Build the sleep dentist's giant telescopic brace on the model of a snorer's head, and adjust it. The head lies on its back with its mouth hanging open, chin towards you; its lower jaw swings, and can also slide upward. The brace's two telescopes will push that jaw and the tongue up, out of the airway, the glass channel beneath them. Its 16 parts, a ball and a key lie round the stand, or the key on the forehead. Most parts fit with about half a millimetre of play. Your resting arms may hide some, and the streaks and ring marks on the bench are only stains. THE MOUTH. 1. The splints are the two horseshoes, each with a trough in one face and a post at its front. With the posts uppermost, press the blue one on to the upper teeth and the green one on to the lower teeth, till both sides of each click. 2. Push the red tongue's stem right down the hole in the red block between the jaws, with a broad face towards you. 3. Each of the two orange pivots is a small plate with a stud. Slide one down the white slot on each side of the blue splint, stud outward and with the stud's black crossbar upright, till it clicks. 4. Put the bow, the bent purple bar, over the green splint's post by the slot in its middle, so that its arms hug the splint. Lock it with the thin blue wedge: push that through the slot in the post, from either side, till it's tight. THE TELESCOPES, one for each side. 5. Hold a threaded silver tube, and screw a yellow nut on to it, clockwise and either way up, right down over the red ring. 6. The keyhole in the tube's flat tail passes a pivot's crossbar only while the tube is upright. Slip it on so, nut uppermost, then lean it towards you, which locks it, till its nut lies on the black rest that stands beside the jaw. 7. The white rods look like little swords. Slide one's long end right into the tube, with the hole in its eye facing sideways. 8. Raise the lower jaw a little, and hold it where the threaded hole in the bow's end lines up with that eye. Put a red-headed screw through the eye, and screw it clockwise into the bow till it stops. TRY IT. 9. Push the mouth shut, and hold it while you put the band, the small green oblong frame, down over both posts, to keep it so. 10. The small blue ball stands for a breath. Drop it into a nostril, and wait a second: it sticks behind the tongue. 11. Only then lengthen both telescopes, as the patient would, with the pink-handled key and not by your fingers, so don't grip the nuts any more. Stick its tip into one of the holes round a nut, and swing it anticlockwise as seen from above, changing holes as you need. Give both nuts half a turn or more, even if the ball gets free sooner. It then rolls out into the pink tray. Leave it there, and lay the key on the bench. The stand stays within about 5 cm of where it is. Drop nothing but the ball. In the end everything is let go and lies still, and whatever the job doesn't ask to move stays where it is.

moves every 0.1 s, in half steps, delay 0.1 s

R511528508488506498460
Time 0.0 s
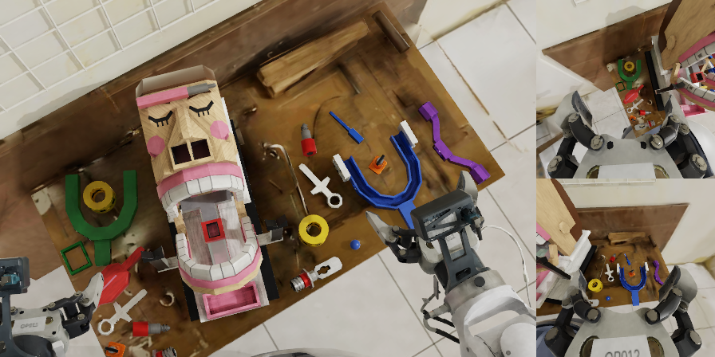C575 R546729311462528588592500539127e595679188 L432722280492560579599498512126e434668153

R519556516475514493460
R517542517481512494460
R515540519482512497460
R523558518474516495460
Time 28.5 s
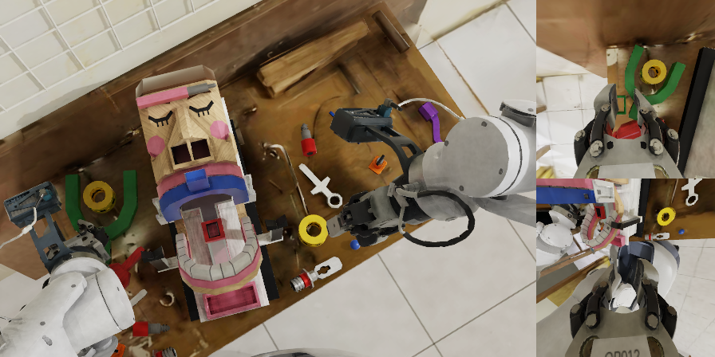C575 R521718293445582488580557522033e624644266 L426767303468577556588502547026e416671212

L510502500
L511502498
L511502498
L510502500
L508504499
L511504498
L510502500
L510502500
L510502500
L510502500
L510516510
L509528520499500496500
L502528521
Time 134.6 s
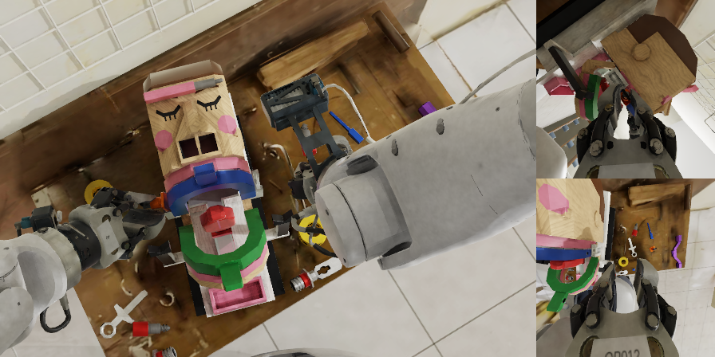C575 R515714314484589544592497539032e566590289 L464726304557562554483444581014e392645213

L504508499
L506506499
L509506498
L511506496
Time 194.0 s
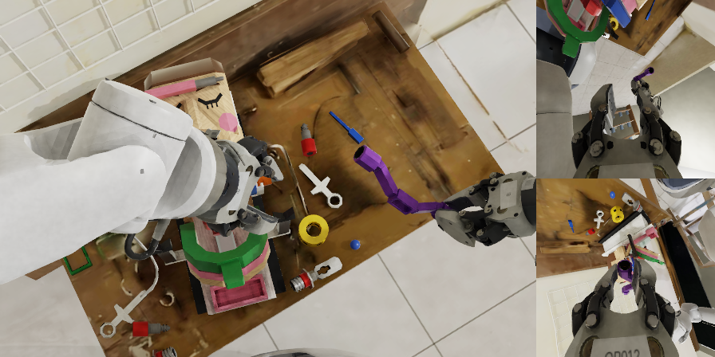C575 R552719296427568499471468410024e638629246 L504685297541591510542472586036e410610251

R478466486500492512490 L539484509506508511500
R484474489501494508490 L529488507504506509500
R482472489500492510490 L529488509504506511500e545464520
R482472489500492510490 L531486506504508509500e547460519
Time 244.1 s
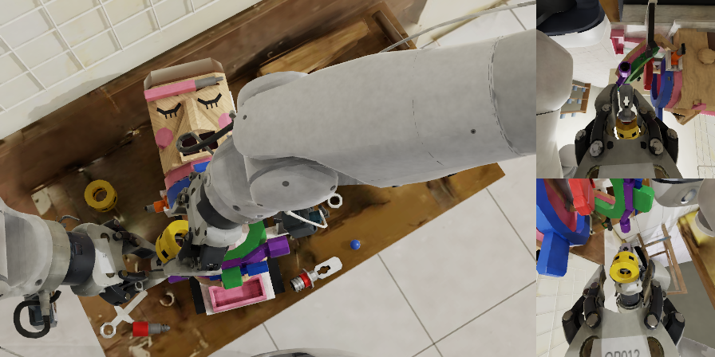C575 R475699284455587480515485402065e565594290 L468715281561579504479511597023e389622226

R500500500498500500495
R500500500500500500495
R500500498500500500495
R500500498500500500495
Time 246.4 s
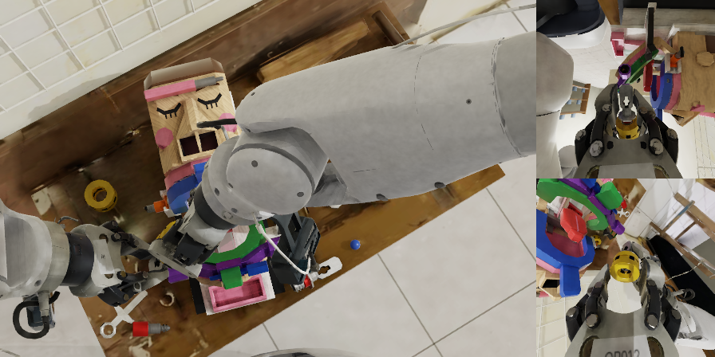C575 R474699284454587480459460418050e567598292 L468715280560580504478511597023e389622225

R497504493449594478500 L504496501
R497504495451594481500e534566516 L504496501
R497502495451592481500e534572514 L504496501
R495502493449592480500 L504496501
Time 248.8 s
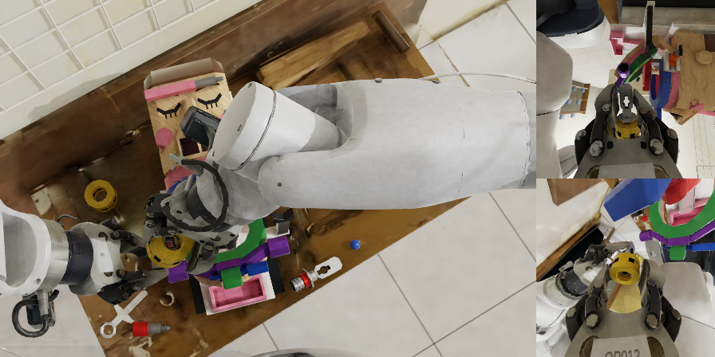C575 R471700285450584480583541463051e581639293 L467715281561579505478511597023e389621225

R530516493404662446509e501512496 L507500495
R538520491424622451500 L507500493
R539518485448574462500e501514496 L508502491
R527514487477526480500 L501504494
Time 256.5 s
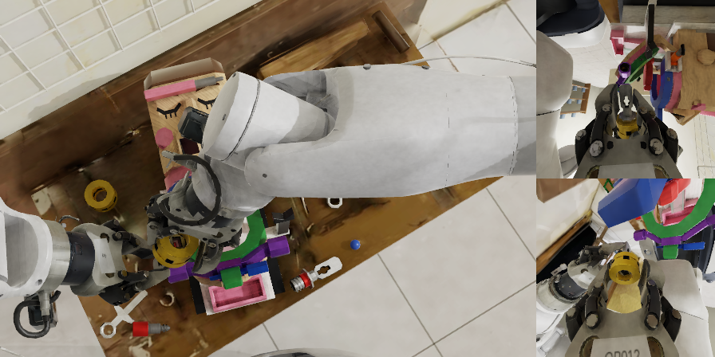C575 R473701284457587475588534467050e578633295 L468715281561579505479511597022e389622225

R508502499438626462500e502486502
R512502500435630457500e502506498 L504498499
R513502498453592467500 L505498497
R513500496475544481500 L505500497
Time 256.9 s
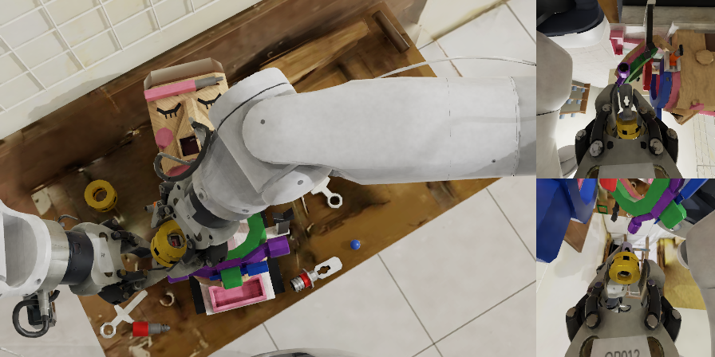C575 R472701284456586476549501413050e578632295 L468715281561579505478511597022e389622225

R504500501495508495500
L495502503
L495502503
L496502501
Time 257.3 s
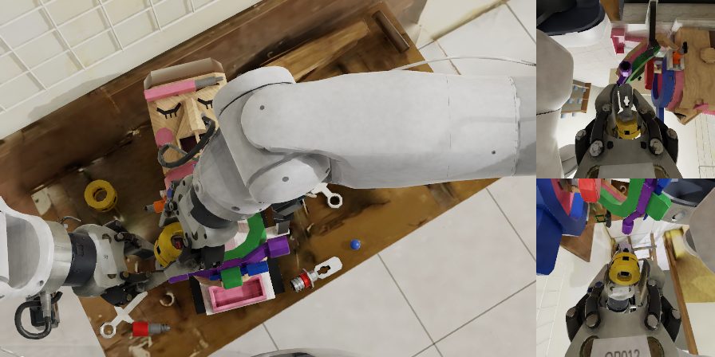C575 R473701283457587475540493408050e578633295 L469715280561579504479511597022e389622226

L496502501
L496502501
L496502501
L496502501
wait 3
R500500500500502500516
R500500500500502500516
R498498498500500502511
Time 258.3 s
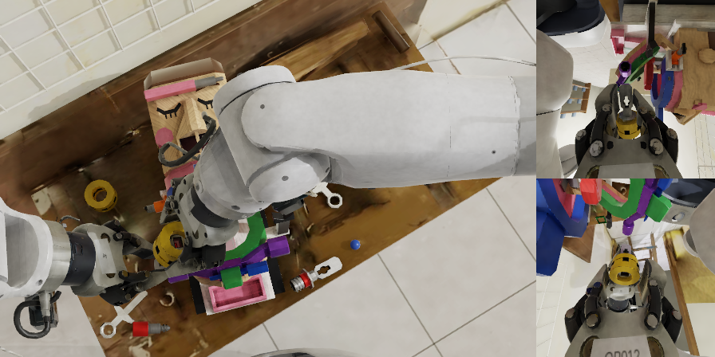C575 R474702284458587475539493408064e578633295 L468715281561579504479511597022e389622225

R499498496
R499498496
R499498496
R497498495
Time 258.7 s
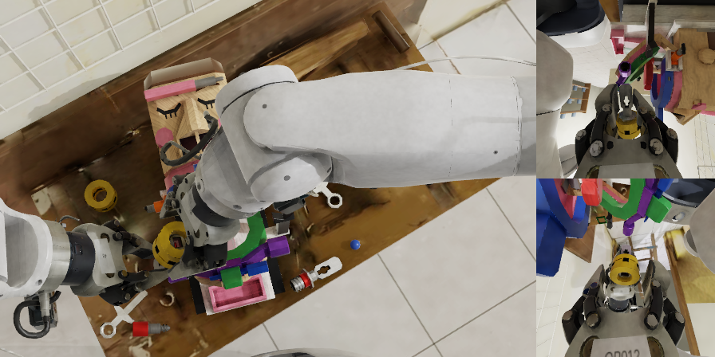C575 R474702284457587476539493408066e579633295 L468715281561579504479511597022e389622225

R498496498498498500500
R502496498499498496500
R500496500517464507500
R496496499535428521500e501524496
R498498498538416523500e503532494
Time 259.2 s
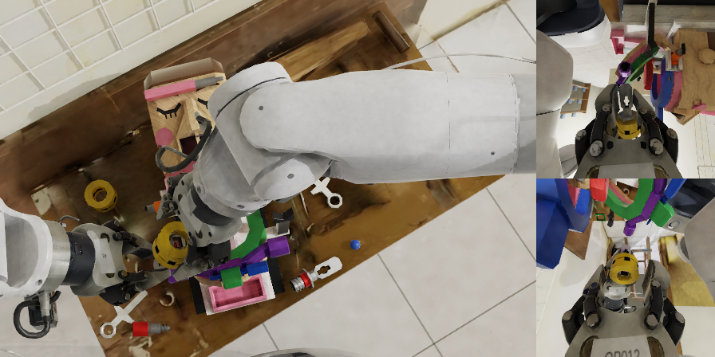C575 R474701285459588476556503417066e578633295 L468715281561579504479511597022e389622225

R495496493536416525500
R497496495536416525500
R499498494536416523500
R507500497543408522500e485426514
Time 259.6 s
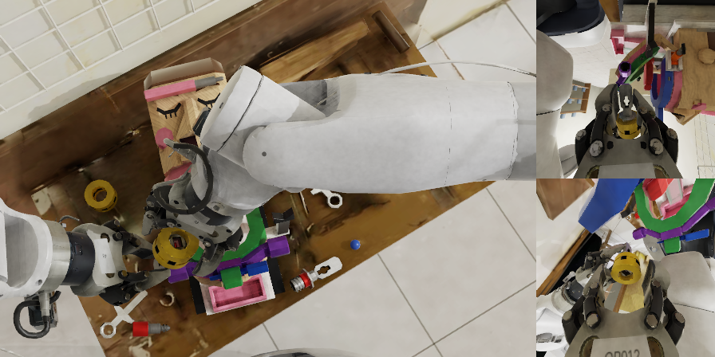C575 R473701285457587476587533464066e578636294 L468715281561579504479511597022e389622225

R509502496547398523500e479414512
R511502496553390524500e476412508
R517504497555386524500e479424504
R519504497551390522500e482444501
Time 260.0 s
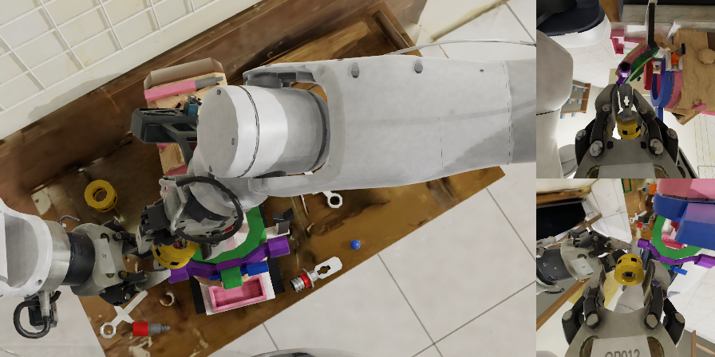C575 R471700285456587476581549530066e575624296 L468715281561579504479511597022e389622225

R514504499545406520500
R504500499541414522500
R503500496539416521500
R503500496522452512500
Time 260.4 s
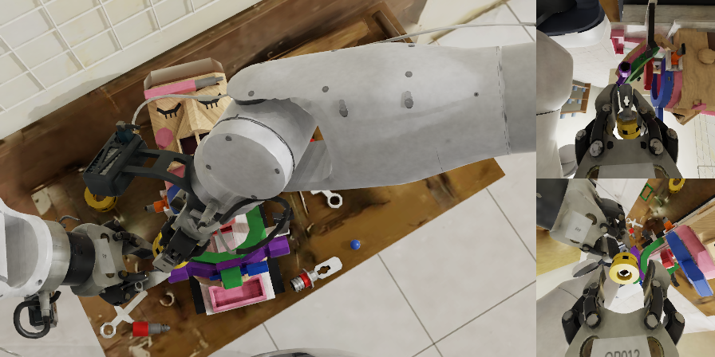C575 R473701285458588476530538587066e572616296 L468715280561579504479511597022e389622225

R504502499506488501500e504506501
Re504510501
R499498496
hold
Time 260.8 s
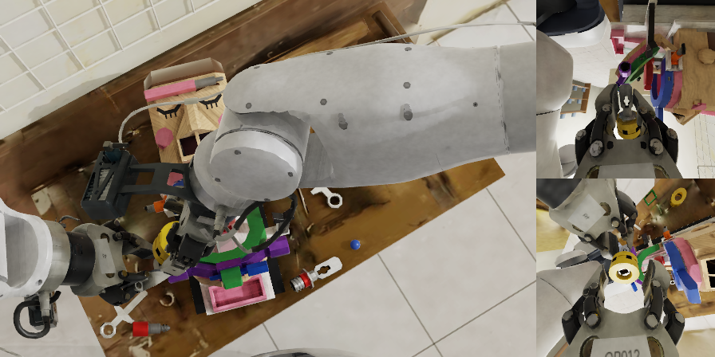C575 R473701285459588476517533593066e572616296 L468715280561579504479511597022e389622225

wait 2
R500500498500498500495
R500500498500498500495
R500500498500500500495
R500500498500500500495
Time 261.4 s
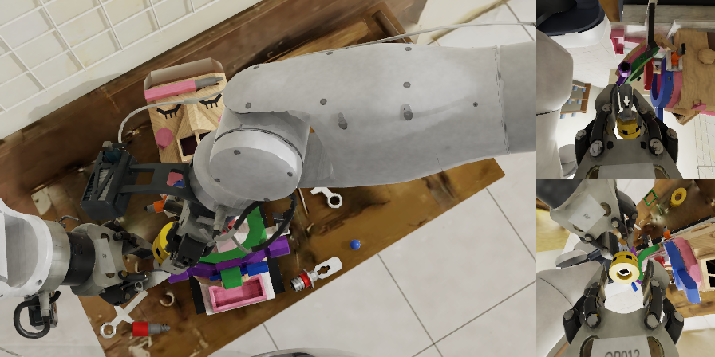C575 R473701285459588476517533593061e572616296 L468715280561579504479511597022e389622225

R500500498500500500495
R500500500500500500495
R500500500500500500495
R500500500500500500495
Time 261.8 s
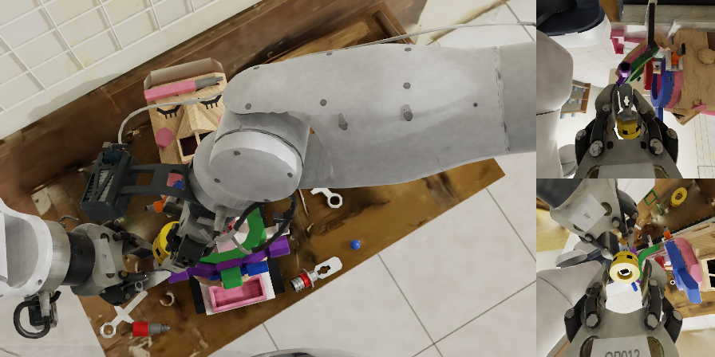C575 R473701285459588476517533593055e572616296 L468715280561579504479511597022e389622225

R500500500500500500495
R500500500500500500495
R500500500500500500495
R500500500500500500495
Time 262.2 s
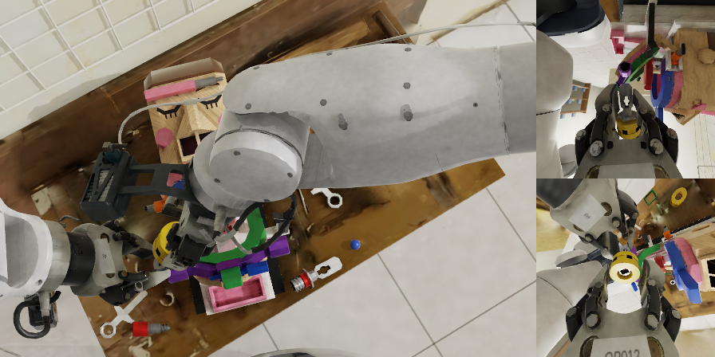C575 R473701285459588476517533593050e572616296 L468715280561579504479511597022e389622225

R500500500500500500495
R500500500500500500509
hold
hold
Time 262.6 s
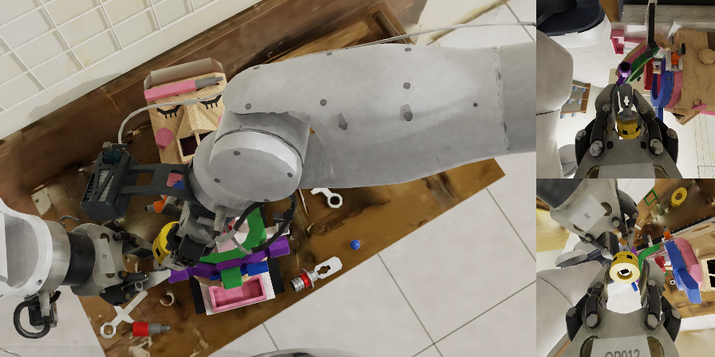C575 R473701285459588476517533593050e572616296 L468715280561579504479511597022e389622225

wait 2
R498498500
hold
R498500500481538490500
R498500500461578479500
R498500502456592476500
R498500502456592476500e523564498
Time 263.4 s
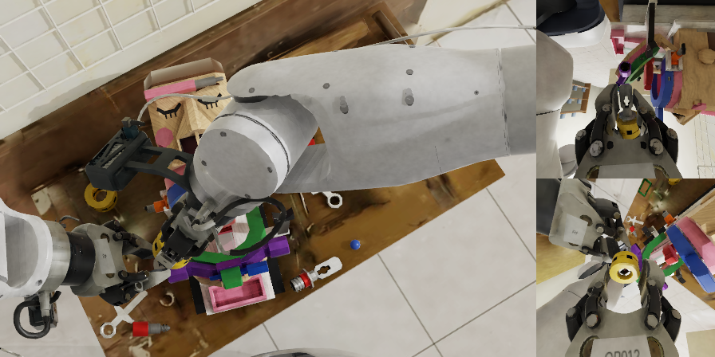C575 R473701285459588475553544572050e573620296 L468715281561579505479511597022e389622225

R498500500456592476500e523578494
R498500500456594476500
R498500502456592474500
R498502498454592475500
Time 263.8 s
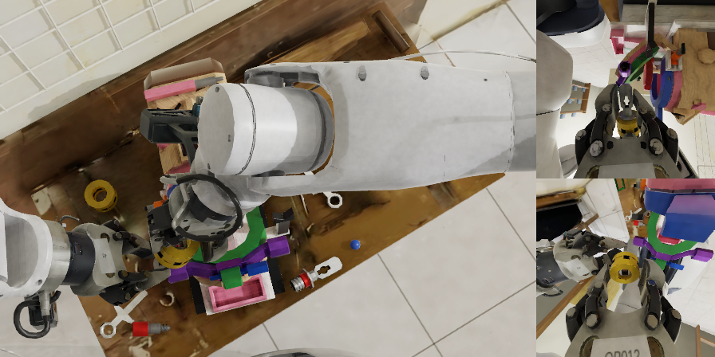C575 R473701285459588475590544508050e577632295 L468715280561579504479511597022e389622225

R500502500451602471500
R505502497443616465500
R507504495436630460500e495464505
R515506495429640452500e497472506
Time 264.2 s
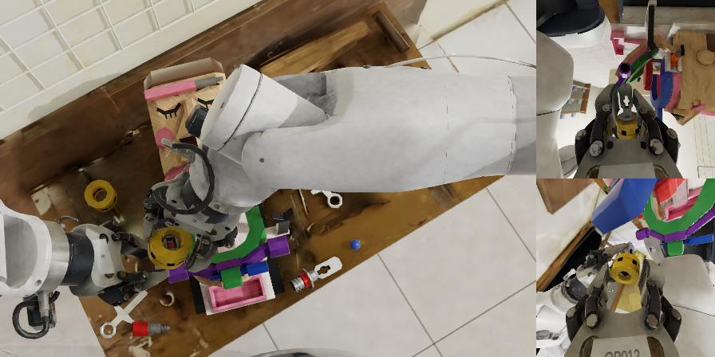C575 R471701285455586475584531456051e578634295 L468715280561579504479511597022e389622225

R525510496445608455500e497478504
R530512493462570464500
R521510494483528481500
R509508498497506493500 L497500504
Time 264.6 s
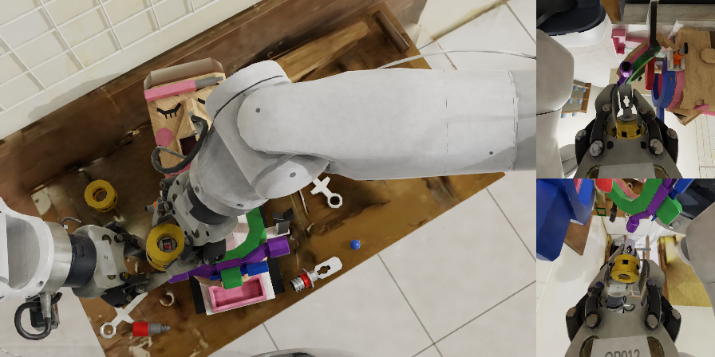C575 R473700284457587475552501414050e577631295 L469715280561579504479511597022e389622225

R504506499 L497500506
R505506497 L497500506
R505506497 L495500505
R503506496 L495500503
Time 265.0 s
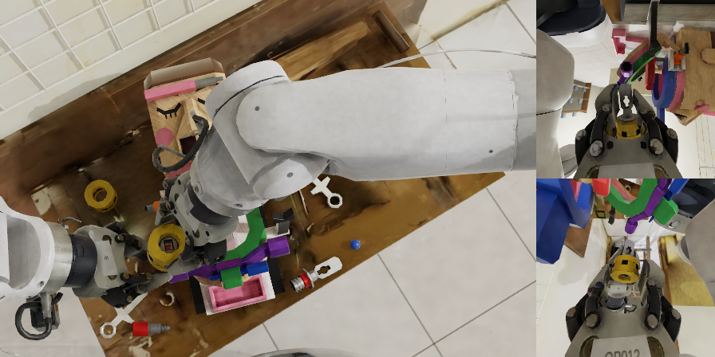C575 R473701284458587475550500414050e577630295 L469715280561579504479512597022e389622226

R503506496 L497500504
R505506497 L497500506
R505506497 L497500506
R503506496 L495500503
R503506496 L495500503
R503506496 L497500504
R503506496498500498514 L497500504
R503506496498500498514 L495500503
R502504498500500500510 L497500504
L497500504
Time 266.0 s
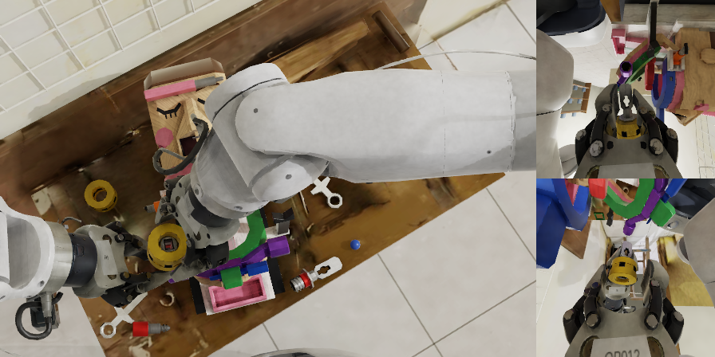C575 R473702284459588474550498414062e577630295 L469715280561579504479511597022e389622226

hold
hold
hold
R512472510
R525446517
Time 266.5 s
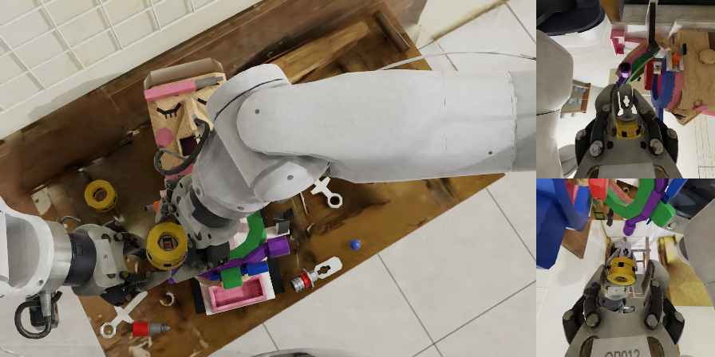C575 R474701284459587474550498414064e578630295 L469715280561579504479511597022e389622226

R519450518
R533472520504496501500e536510492
R557488523504492501500e551520487
R556492525502494500500
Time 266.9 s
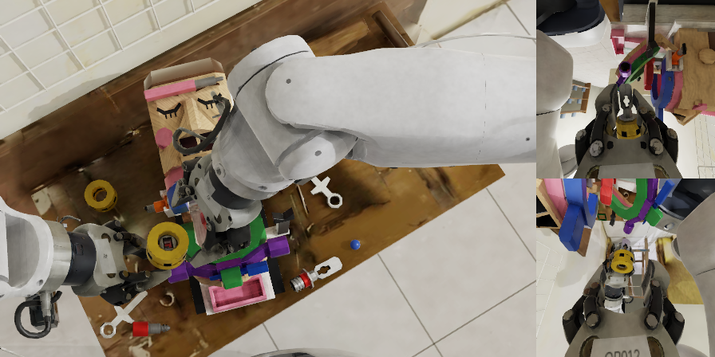C575 R483694288459588475552500415064e586628294 L468715280561579504479511597022e389622226

R557498523504492501500 L483514515503502496490
R562500526506492501500 L468530531507506493490
R562502528506492501500 L461540534509506496490
R562506528508492501500 L467540535510502492490
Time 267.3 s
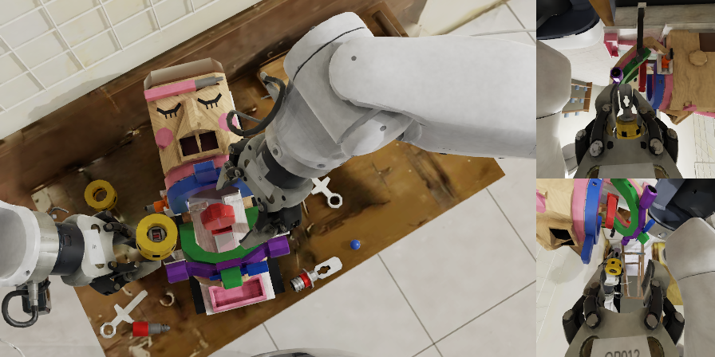C575 R493694293461589475556502417064e595629291 L464718285564577506482507598022e390624226

R564508530508490501500 L469540537512500488490
R562510528508490501500 L467544535510500490490
R560512527510490502500 L470544533510496490490
R562514526509490504500 L471546535512492488490
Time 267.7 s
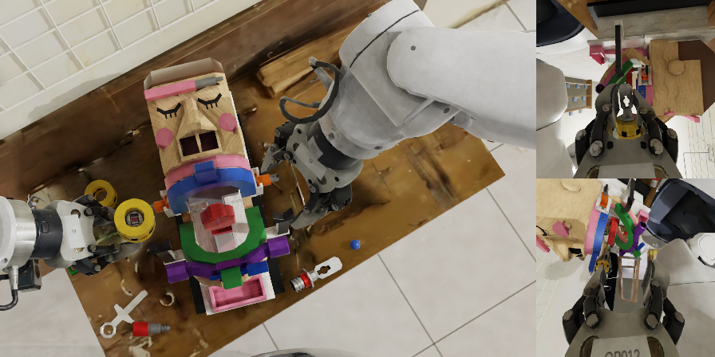C575 R506696299461590479562508422064e604630287 L458725293569571512483500599022e392630228

R561514523509490504500 L470548531510490490490
R555512520509492504500 L483542523505492493490
R552512518512492502500 L497530516503494496490
R546510515510492500500 L504522511503498496490
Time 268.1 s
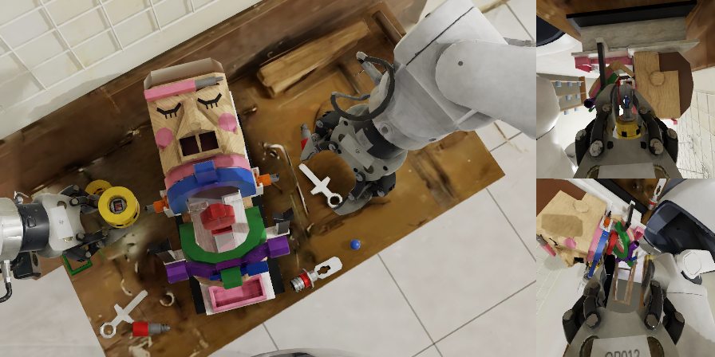C575 R517699304460590483567516428064e613627282 L454733299573565521477495597022e396636230

R535508508506494501500e519478487 L503518507
R529506509506496501500 L501516506502498498490
R523504508506496501500 L503514505
R509500504 L504510501
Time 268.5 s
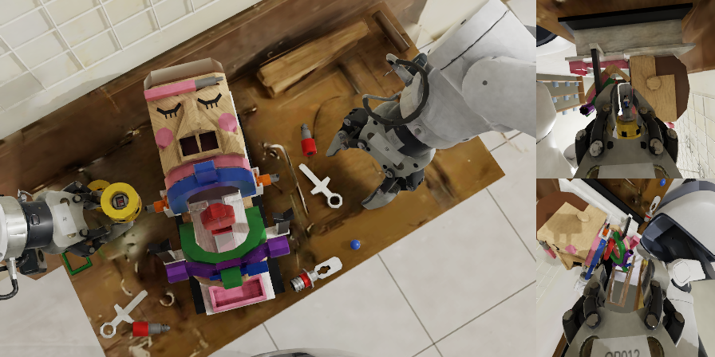C575 R524701306460590486570521431064e617624279 L454736301573564523476493597022e398639232

Re497476504 L508508499
Re493468507 L512508500
R501498504 L514510499
L514510501
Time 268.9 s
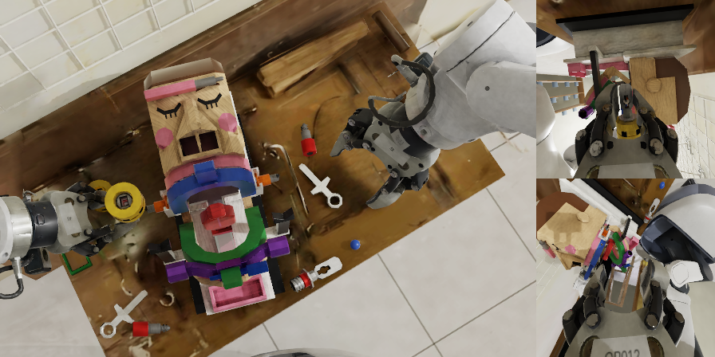C575 R525701306460590486571521432064e617621278 L455737302574564523476493597022e399640233

L514510501
Re493472505 L512506500
Re493472505 L507504497
R506500503 L502502498e499508492
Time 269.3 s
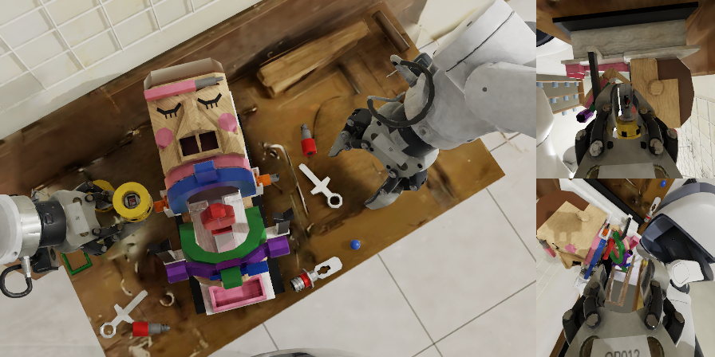C575 R524701306459590486570521432064e616619279 L457739302574564523476493597022e400641233

hold
hold
L499502496
L499504496
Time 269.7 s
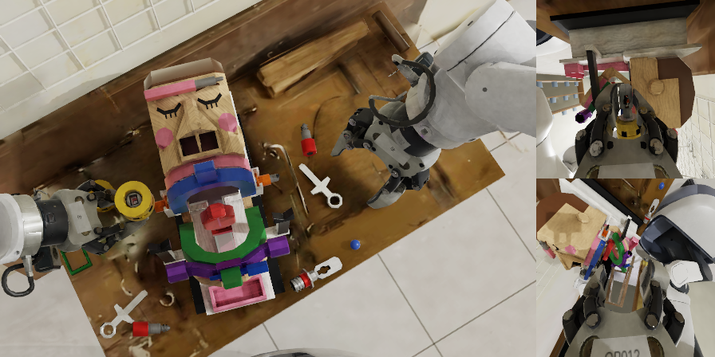C575 R525701306460590486571521432064e616617279 L457738302574563523476493597022e400642233

L501502496
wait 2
L505502497500500498490
L507502497501502496490
L507502497
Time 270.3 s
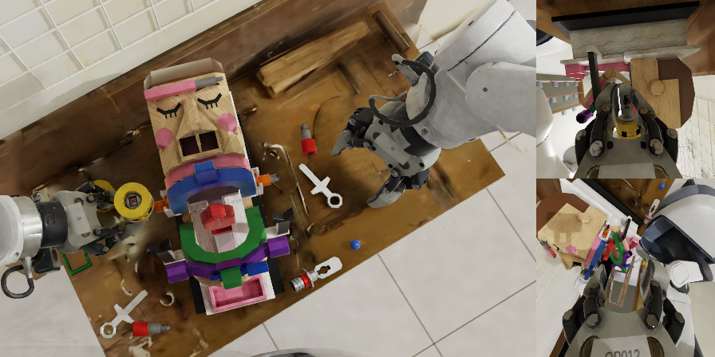C575 R525701306460590486570521432064e616617279 L457739302574563523476493597022e400643232

L508504499
L508502499
L506500503
L504498501
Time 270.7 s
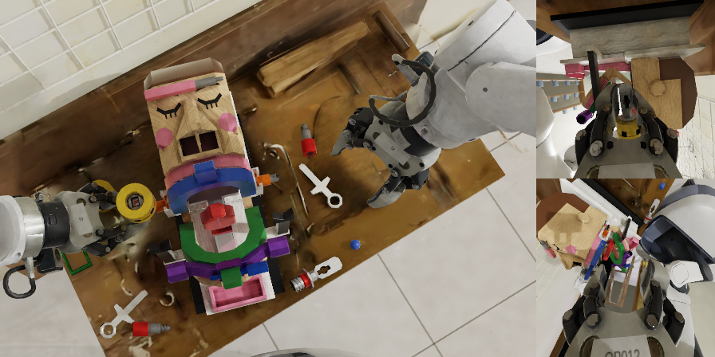C575 R525701306460590486570521432064e616617279 L458739302575562523476493597022e401643233

L504496499
L506498499
L502500498
L508500501
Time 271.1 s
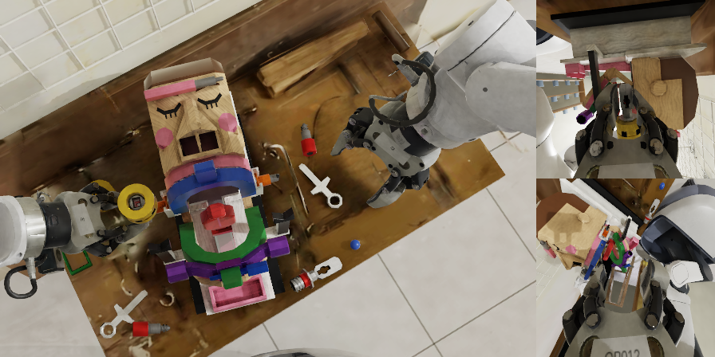C575 R525701306460590486570521432064e616617279 L459739302575562523476493597022e401643233

L511500504
L511500504
L508500501
hold
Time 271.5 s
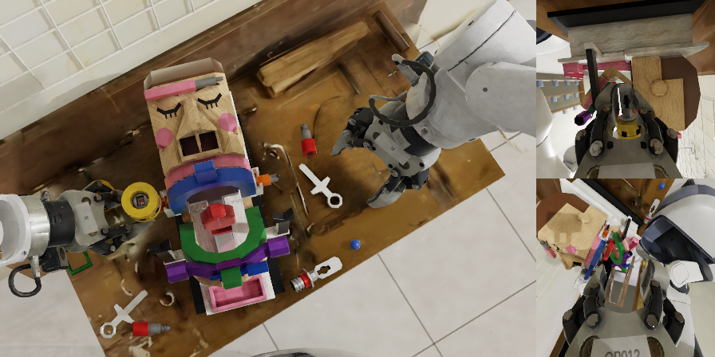C575 R525701306460590486570521432064e616617279 L460739302575562523476493597022e401643233

hold
L508500501
L513500505
L516498503
L512498502
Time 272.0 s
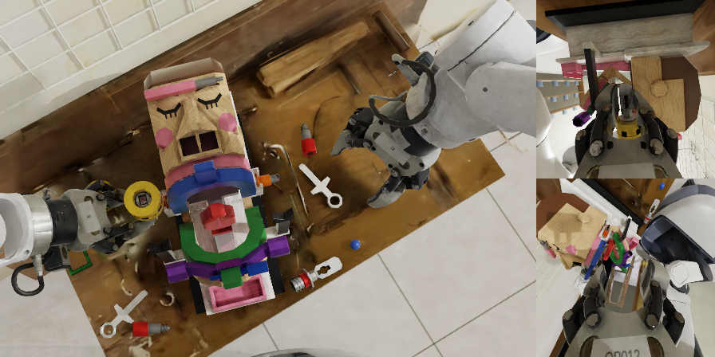C575 R525701306460590486570521432064e616617279 L461739303575563523476493597022e402643233

L506500501
L506500499
L506500499
L506498499
L506498499
L506500499
L506500499
L506500499
L506500499
L506500499
L504500499
L504500499
L504498503516504503490
L503498505529506507490
L504498503533502508490
